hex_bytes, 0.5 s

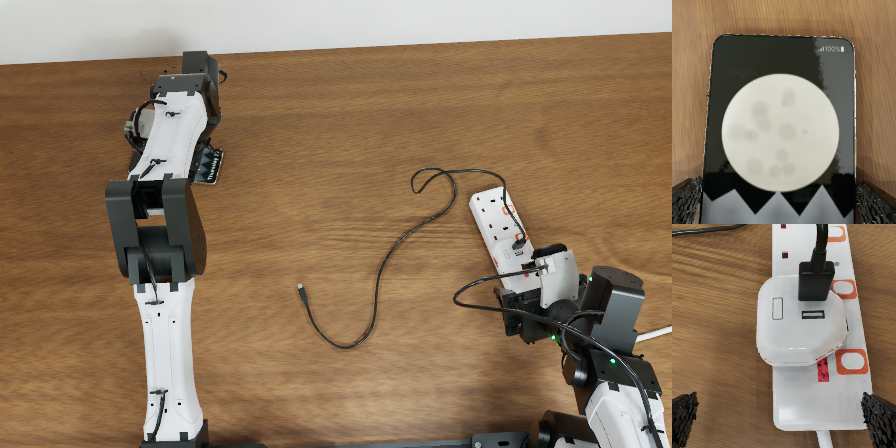R 266 833 241, -21 71 67, 96 5 26, 76. L -319 887 503, -50 87 7, 13 0 99, 72. Camera 902, -3 92 39, 100 3 0

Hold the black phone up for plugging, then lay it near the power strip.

8835877F27FA8307D52D26C4713750800800800A41
